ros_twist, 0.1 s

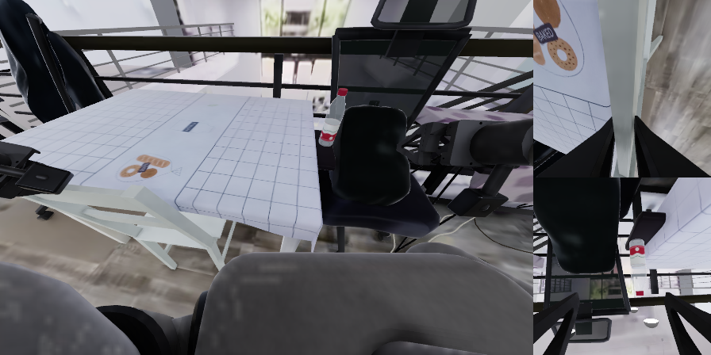R 320 -261 154, 78 -1 -62, 4 100 3, 89. L 274 535 81, 34 19 -92, -94 13 -32, 19. Base. Camera 67 60 332, 69 0 -73, 0 -100 0

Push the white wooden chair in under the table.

right_twist: {linear: {x: 0.000, y: 0.000, z: 0.000}, angular: {x: 0.00, y: 0.00, z: 0.00}}
right_gripper: {position: 0.089}
left_twist: {linear: {x: 0.012, y: 0.000, z: 0.003}, angular: {x: 0.01, y: -0.06, z: -0.01}}
left_gripper: {position: 0.047}
cmd_vel: {linear: {x: 0.002, y: 0.000}, angular: {z: -0.03}}
